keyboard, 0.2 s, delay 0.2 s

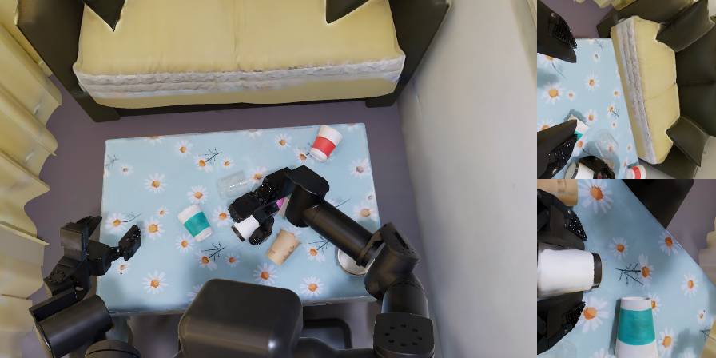R -91 1278 294, -43 85 -32, -61 -1 79, 63. L -377 1063 275, 20 59 78, 97 -1 -24, 82. Camera 1298, -1 94 33, 100 1 0

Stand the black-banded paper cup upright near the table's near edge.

R> a8 r14 s7 i6 q4 l2 x6
